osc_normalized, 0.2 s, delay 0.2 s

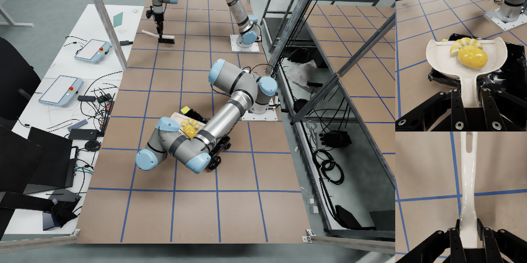R 746 -288 109, 1 17 -99, -7 -98 -17, 35. L 530 751 196, -26 -58 -77, -91 41 0, 30. Camera 453 1132 999, -3 -48 -87, -100 -1 3

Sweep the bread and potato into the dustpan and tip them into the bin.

[0.000, 0.000, 0.000, 0.000, 0.000, 0.000, 0.99, 0.004, -0.002, -0.001, 0.000, 0.000, 0.000, 1.00]
